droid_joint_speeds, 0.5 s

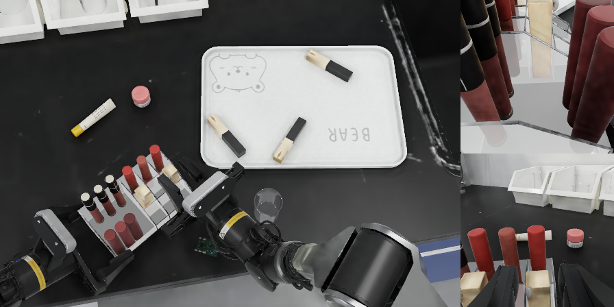R joints 48 122 -46 15 -62 -1, 368 33 96, 82 56 -13, 56 -83 -1, 28. L joints 10 118 -28 73 -63 -9, 312 167 27, 47 -78 -41, -85 -52 1, 93. Camera 0 8 968, 41 -7 -91, -17 -99 0

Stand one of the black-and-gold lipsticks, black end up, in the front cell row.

[-0.32, -0.43, -0.17, 0.04, 1.17, -0.33, 0.66, 0.00, 0.00, 0.00, 0.00, 0.00, 0.00, 0.13]
